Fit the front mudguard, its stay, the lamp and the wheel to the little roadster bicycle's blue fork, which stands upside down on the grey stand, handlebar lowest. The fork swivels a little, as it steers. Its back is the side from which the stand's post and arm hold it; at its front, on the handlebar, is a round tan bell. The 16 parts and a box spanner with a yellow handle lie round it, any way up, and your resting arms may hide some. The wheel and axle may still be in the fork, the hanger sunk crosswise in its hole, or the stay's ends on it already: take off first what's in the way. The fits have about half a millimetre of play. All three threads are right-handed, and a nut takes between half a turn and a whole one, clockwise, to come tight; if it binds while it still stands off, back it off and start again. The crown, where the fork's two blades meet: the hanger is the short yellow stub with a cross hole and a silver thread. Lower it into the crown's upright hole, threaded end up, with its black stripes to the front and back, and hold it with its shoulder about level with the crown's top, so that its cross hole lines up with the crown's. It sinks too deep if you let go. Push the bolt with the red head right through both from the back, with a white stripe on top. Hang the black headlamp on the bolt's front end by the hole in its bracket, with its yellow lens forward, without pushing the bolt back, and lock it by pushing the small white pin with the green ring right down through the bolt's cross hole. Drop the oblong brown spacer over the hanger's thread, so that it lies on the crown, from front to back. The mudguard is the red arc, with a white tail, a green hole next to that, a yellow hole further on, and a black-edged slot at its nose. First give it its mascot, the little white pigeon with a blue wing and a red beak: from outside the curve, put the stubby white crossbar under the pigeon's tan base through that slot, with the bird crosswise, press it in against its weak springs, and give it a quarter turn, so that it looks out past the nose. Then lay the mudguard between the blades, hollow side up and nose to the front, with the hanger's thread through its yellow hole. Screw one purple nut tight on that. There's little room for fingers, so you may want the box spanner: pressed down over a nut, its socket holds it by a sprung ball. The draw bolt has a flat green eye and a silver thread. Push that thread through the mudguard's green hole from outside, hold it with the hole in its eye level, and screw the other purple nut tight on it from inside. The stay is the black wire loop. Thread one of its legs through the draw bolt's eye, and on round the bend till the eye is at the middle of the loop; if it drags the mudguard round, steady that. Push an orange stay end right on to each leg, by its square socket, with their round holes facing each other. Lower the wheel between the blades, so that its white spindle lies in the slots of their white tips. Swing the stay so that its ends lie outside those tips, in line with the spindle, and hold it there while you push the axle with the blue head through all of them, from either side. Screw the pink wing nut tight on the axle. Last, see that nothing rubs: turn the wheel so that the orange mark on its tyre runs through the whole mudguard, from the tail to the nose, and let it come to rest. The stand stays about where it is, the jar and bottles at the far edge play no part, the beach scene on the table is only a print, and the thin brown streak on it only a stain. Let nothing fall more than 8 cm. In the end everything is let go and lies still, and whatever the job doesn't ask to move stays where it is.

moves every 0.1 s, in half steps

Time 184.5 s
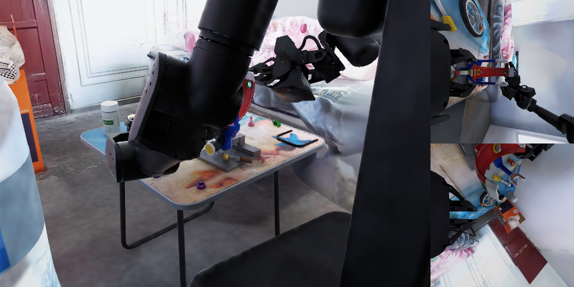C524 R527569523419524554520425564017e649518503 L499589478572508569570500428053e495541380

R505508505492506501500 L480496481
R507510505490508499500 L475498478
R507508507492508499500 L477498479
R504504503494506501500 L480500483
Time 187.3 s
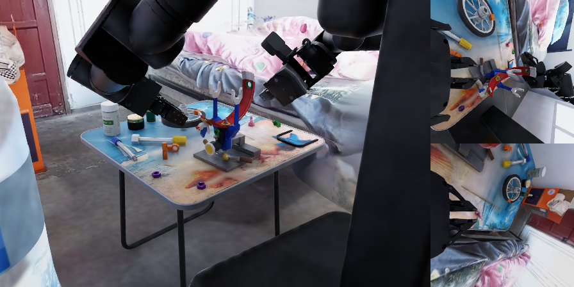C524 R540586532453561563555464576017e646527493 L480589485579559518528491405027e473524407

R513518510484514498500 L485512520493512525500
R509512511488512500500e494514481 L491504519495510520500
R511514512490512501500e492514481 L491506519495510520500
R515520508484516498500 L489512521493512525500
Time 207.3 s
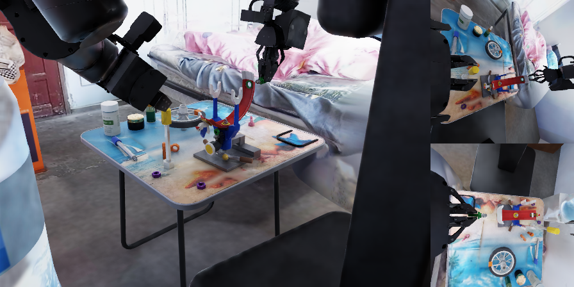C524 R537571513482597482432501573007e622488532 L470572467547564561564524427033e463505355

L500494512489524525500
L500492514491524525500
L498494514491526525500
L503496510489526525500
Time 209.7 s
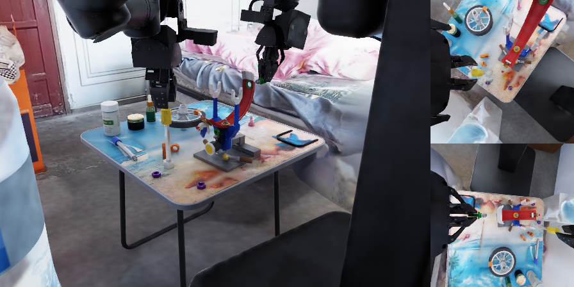C524 R537571513482597482432501573007e622488532 L471575473502600502474503404033e458509387

L498506500497504506500
L498506502
L496506499497502504500
L498502502
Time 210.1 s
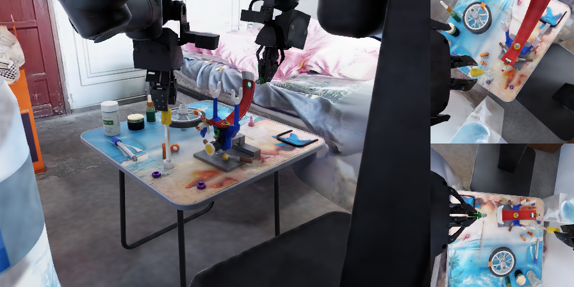C524 R537571513482597482432501573007e622488532 L471577472499600501471500404033e458509388

hold
L496498501
L496500501
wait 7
L498506500
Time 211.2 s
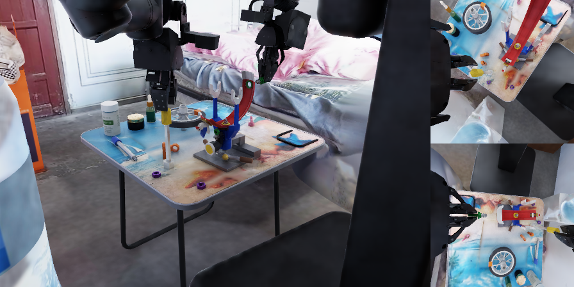C524 R537571513482597482432501573007e622488532 L471577473499600500471500404033e458509389

L498512498
L500516498
L500516498500502498500
L500516498
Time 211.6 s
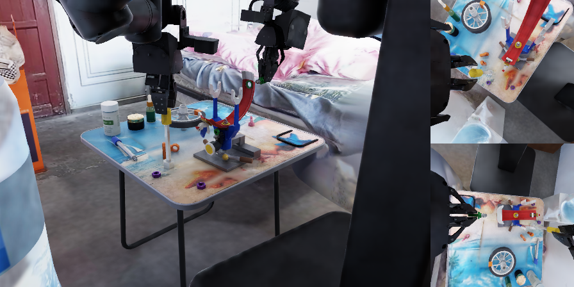C524 R537571513482597482432501573007e622488532 L470579473499600501470501404033e458509389

L500512498
L503512496
L502510498
L502512498e496494503
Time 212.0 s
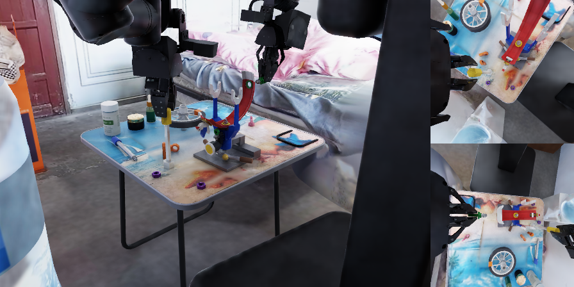C524 R537571513482597482432501573007e622488532 L470581473499600501470501405033e458509389

L502510498e496492503
L498508498
L498508498
L500508500
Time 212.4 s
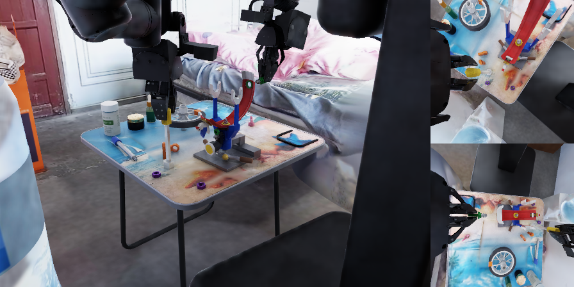C524 R537571513482597482432501573007e622488532 L470582473499600501470500404033e458509389

L502508500
L502508498
L502508498
L500510498
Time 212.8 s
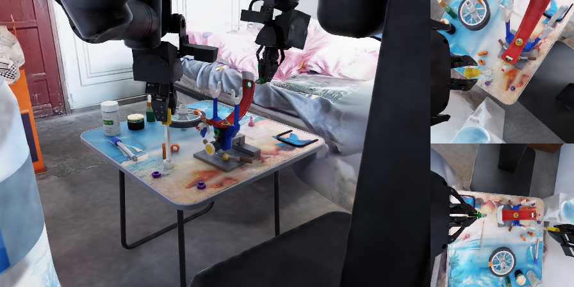C524 R537571513482597482432501573007e622488532 L470584473499600501470501404033e458509390

L502510498
L502510498
L502506498
L500504498
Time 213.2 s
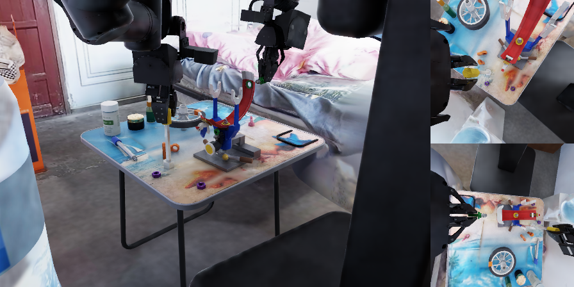C524 R537571513482597482432501573007e622488532 L470585473499600501470501405033e458509390

L502504498500500500467
L502504498500500500467
L502502498500500500477
L502502498500500500477
L502502498500500500477
hold
L502502498
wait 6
L501476496
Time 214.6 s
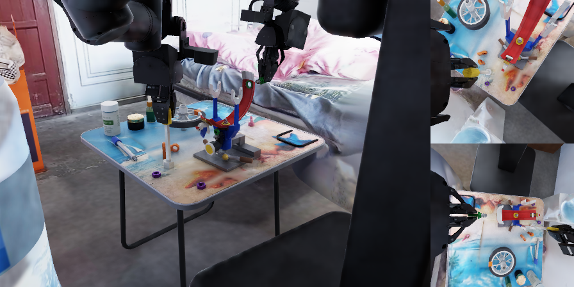C524 R537571513482597482432501573007e622488532 L470585472499600501470500405024e458509389

L499450492500496500490
L483438478502480500490
L471438462502468500490
L467446445500464500490
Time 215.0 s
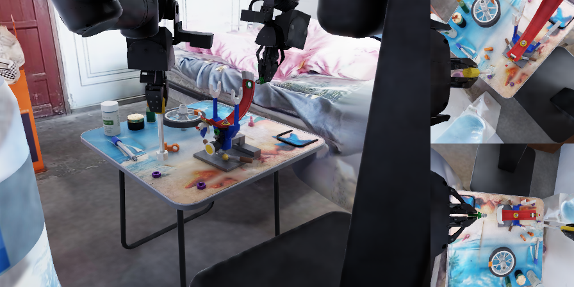C524 R537571513482597482432501573007e622488532 L466574465499600500486499401024e456506382

L471448448502464500490
L484468470502480500490
L499486494
L504496503
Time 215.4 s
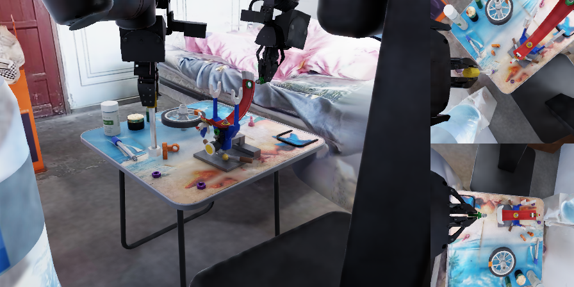C524 R537571513482597482432501573007e622488532 L463570460499600500498500400024e455503375

L500496502
L500496502
L500496502
L500496502
L499496504
L500496502
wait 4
L498508502
L498518502
L498524500
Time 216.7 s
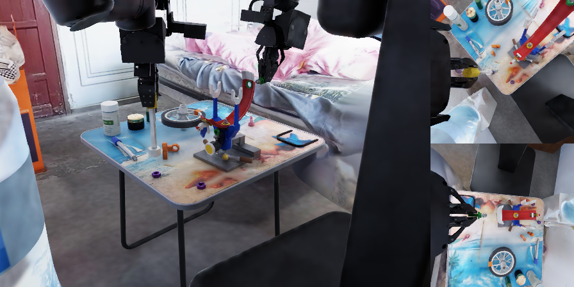C524 R537571513482597482432501573007e622488532 L463570460499600501498501400024e456503375

L500524498
L500520500
L500518500
L500518498
